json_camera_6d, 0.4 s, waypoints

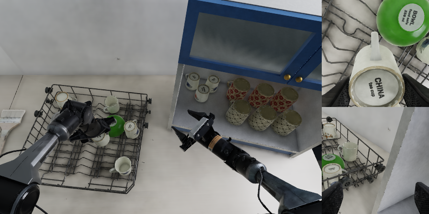R 79 51 742, -67 -48 57, 69 -68 25, 82. L -239 107 783, -1 42 91, 88 -42 21, 58. Camera 871, 4 -52 -85
{"right": {"position": [0.079, 0.051, 0.742], "rotation": [-0.266, -0.557, -0.787, 0.689, -0.680, 0.249], "gripper": 0.082}, "left": {"position": [-0.239, 0.107, 0.783], "rotation": [-0.468, -0.804, 0.367, 0.884, -0.419, 0.209], "gripper": 0.058}}

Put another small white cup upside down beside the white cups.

{"right": {"position": [0.035, 0.111, 0.723], "rotation": [-0.499, -0.339, -0.797, 0.342, -0.923, 0.178], "gripper": 0.082}, "left": {"position": [-0.150, 0.071, 0.752], "rotation": [-0.709, -0.649, 0.276, 0.698, -0.702, 0.144], "gripper": 0.041}}
